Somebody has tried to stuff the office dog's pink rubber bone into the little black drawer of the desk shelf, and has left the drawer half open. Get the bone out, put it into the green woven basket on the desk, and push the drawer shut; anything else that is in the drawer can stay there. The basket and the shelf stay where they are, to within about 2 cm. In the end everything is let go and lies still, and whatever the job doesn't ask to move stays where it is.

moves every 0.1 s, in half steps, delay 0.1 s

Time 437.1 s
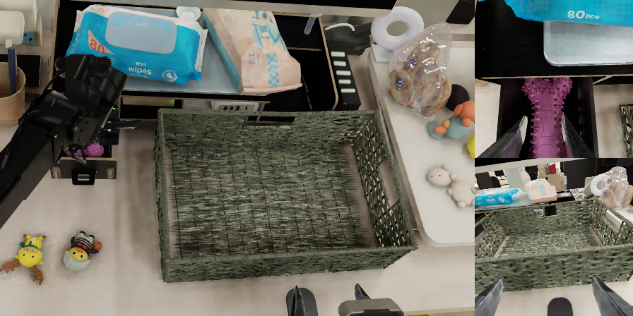C557 R567691317484515598598510514089 L476705382492581558599500513038

L503508500
L504510499
L504508499
L503508500
L504514499
L509520498496502498500
L512520499
L509518498
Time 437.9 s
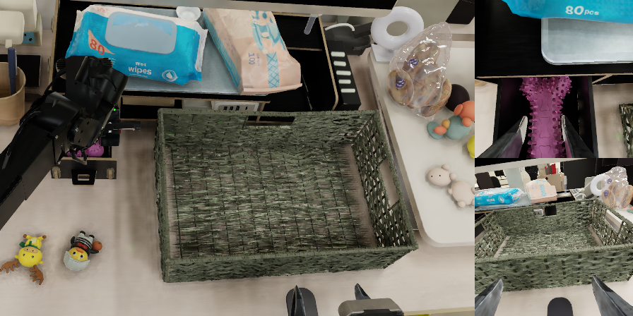C557 R567691317484515598598510514089 L476706382492581558599500512038

L504518499
L504514499
L504514499
L504512499
L503510500
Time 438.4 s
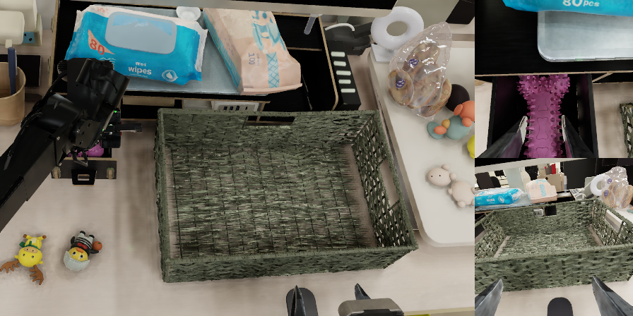C557 R567691317484515598598510514089 L477707382493582557599501512038

L503508500
L503508500
L502510499
L503512498
L504512499
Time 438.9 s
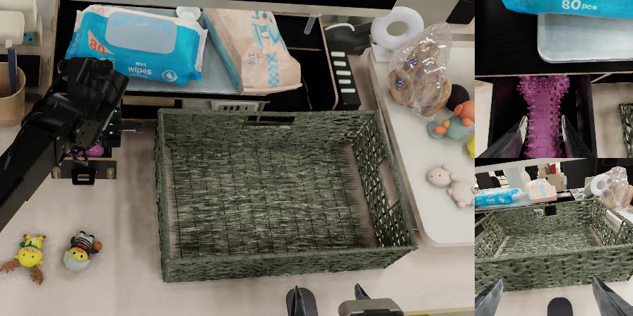C557 R567691317484515598598510514089 L477707382493582557599501512038

L503508500
L503508500
L503512498
L502512499
L503510500
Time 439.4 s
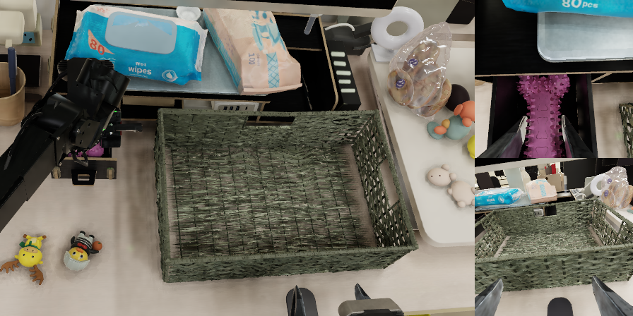C557 R567691317484515598598510514089 L477707382493582557599501512037

L503506500
L503508500
L502512499
L502512499
L503512498496500498463
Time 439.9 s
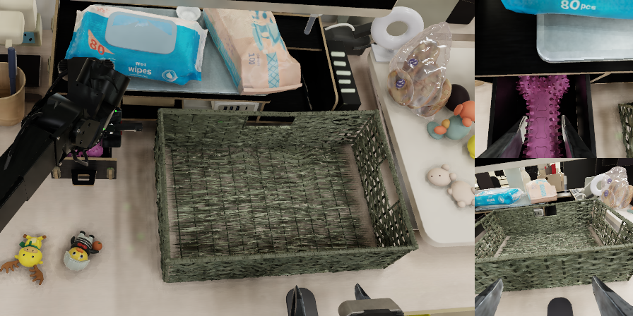C557 R567691317484515598598510514089 L477707382493582557599500512037

L503510500497500500463
L504512499497500500475
L502512499497500500477
L500510500499500498477
L503510500499500498477
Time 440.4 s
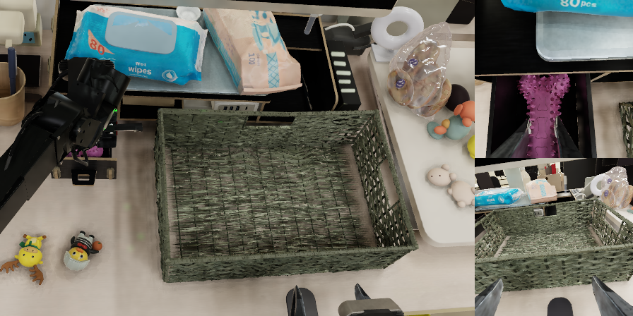C557 R567691317484515598598510514089 L477707382493582557599501512024

L503490498
L501470494502500499490
L500466487
L501466484
L504460479
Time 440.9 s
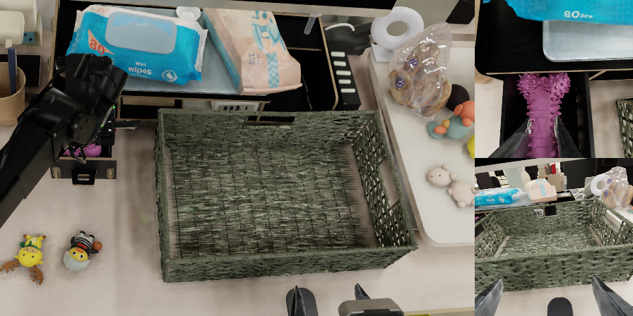C557 R567691317484515598598510514089 L476702380493582557599500512024

L505462471
L509456468
L510448470
L509438468
L509432466
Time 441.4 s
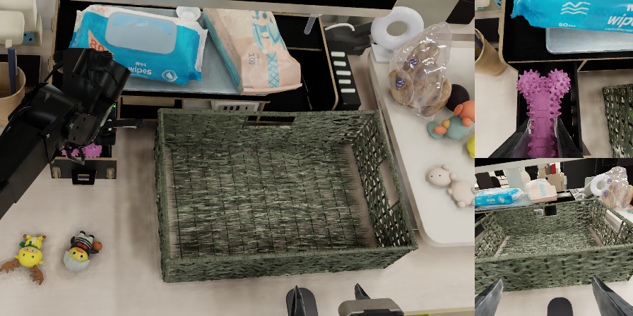C557 R567691317484515598598510514089 L478690373493582558599500511024

L505456476
L502484489
L499504498
L498504501
L500506503
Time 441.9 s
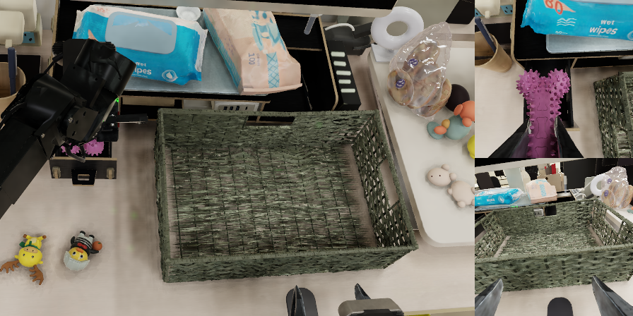C557 R567691317484515598598510514089 L479683370494581558599500511024

L500508503
L500508503
L500510503
L498510504
L498508504
L500506503
L501506504
L501506504
L500504503
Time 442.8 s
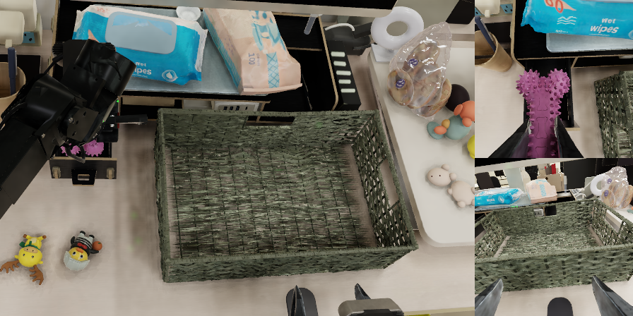C557 R567691317484515598598510514089 L479683370494581558599500511024

L500508503
L501506504
L501500504
L499500506
L499502506
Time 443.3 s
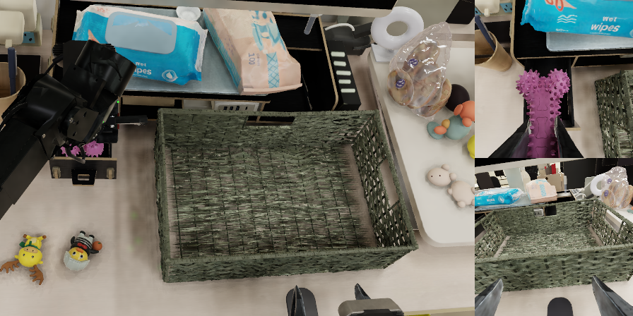C557 R567691317484515598598510514089 L479684369493582557599500511024

L501502504
L500506503
L500508503
L500506503
L501500504
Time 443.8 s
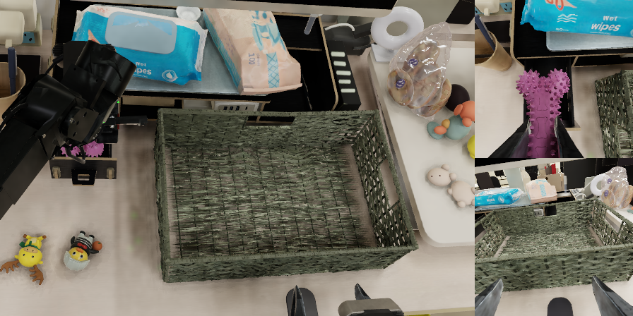C557 R567691317484515598598510514089 L479684369493582557599500511024

L501500504
L530500500504510499490
L559500495507520500490
L568496493508522497490
L575490493509528496490
L576490495511534494490
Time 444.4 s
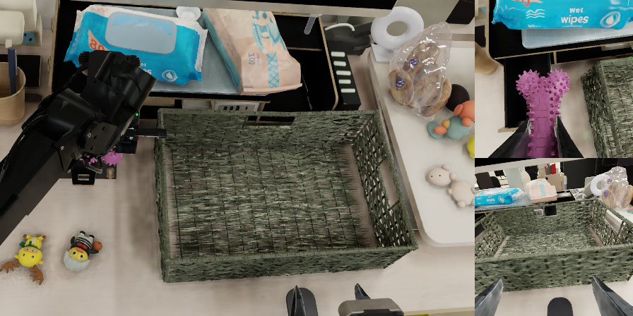C557 R567691317484515598598510514089 L490685367501580560600500498024

L557494499509526496490
L562494498511528494490
L574494494511536494490
L559492495508528494490
L562492493511530494490
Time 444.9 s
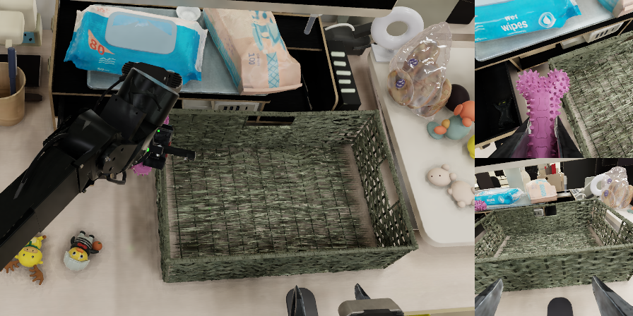C557 R567691317484515598598510514089 L503685365517577562597498475024

L570494492511536494490
L584494494512540493490
L593498490512542493490
L568504493509530496490
L564512494508528497490
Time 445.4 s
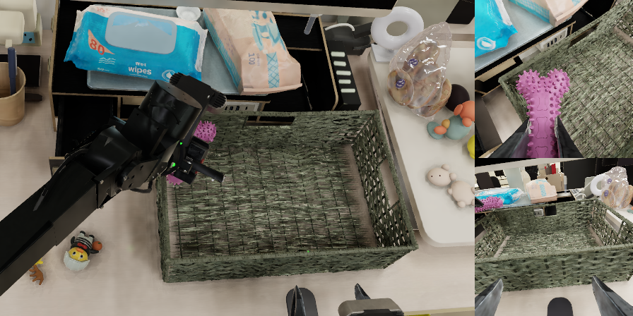C557 R567691317484515598598510514089 L518685362535572560587499450024

L572512495509530496490
L565510496508528494490
L568526493505522496490
L570536497505518496490
L572548495505514496490
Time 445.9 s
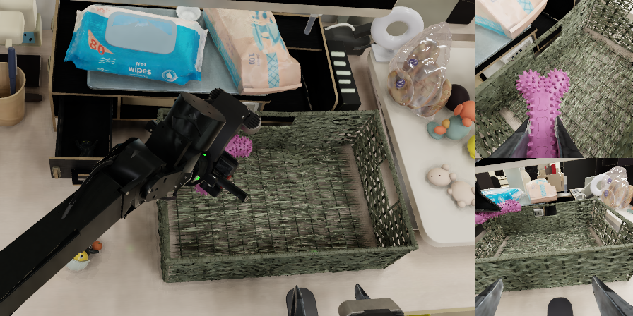C557 R567691317484515598598510514089 L531689362546568557577500437024

L549532495502510496490
L541534501502506496490
L540544507504504495490
L542568508
L532554503
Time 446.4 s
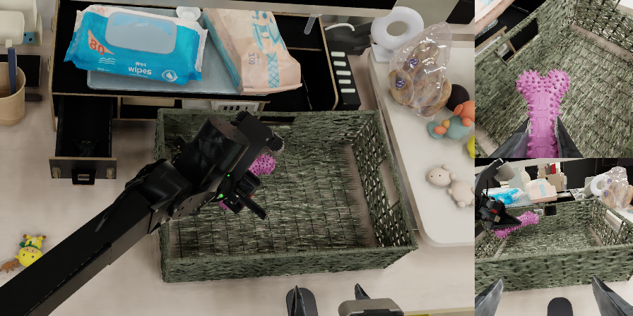C557 R567691317484515598598510514089 L540701362548568555575501433024

L527544502
L522532509504500495490
L520534513504498495490
L518540507
L515526503
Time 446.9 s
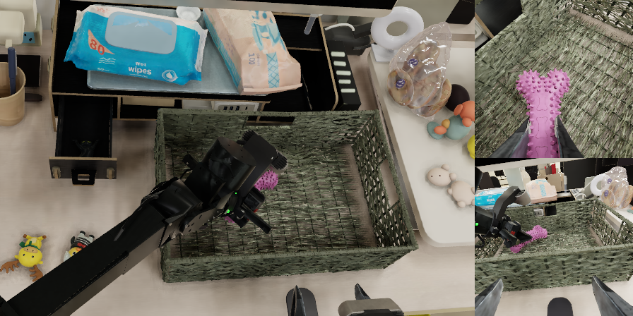C557 R567691317484515598598510514089 L543712362548569555575501433024

L515516503
L514512505
L512516503
L511520502
L511522502
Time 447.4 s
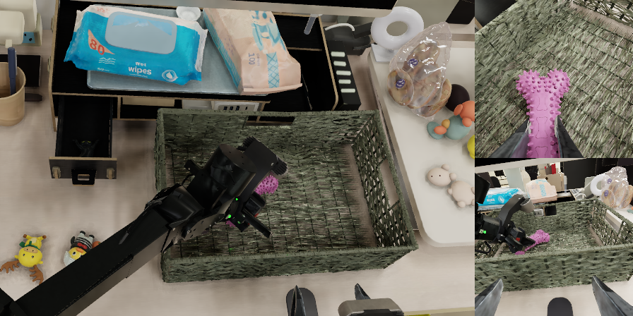C557 R567691317484515598598510514089 L545715363548568555575501433024

L511522502
L510520503
L510510503
L510502503
L508498501
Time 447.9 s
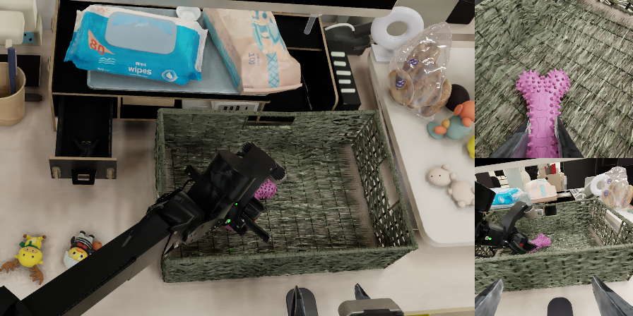C557 R567691317484515598598510514089 L545718363548568555575501433024

L508500501
L508500501
L508498501
L507500500
L507502500
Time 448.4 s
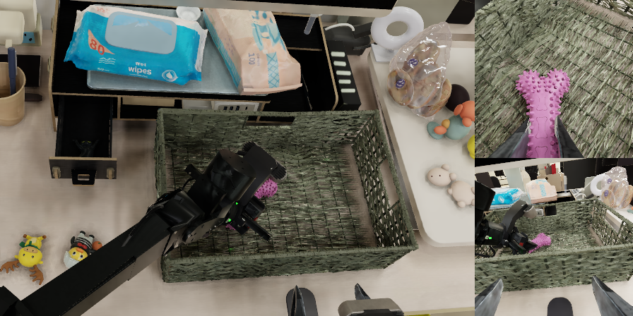C557 R567691317484515598598510514089 L545718363548568555575501433024

L507502500
L507498500
L507500500
L507500500
L507500500
L507500500
L508498501
L508496501
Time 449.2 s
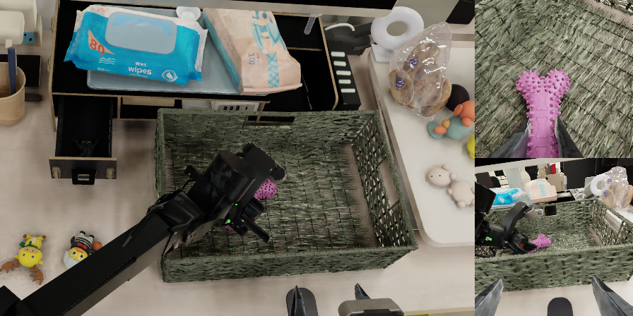C557 R567691317484515598598510514089 L545719363548568555575501433024

L507498500
L506504498
L507502500
L508496501
L507496500
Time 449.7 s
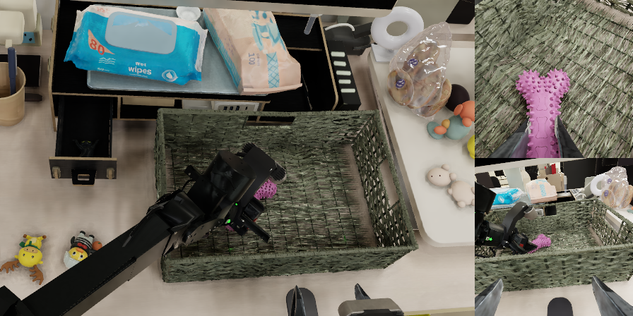C557 R567691317484515598598510514089 L545718363548568555575501433024

L507502500
L507502500
L507498500
L507500500
L507500500
